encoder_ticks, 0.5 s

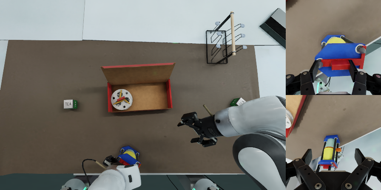R joints 47 -19 -32 -127 25 103 58, 389 -184 258, -26 50 -83, -76 -64 -14, 87. L joints 4 -45 -50 -140 -38 104 11, 246 79 199, -3 -7 -100, -54 -84 7, 65. Camera 458 11 882, 15 -2 -99, 1 -100 2
2580,1829,1683,598,2331,3224,2708,87,2098,1532,1479,459,1611,3236,2178,65

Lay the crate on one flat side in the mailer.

2588,1849,1666,600,2376,3216,2687,88,2102,1528,1491,478,1624,3211,2179,24
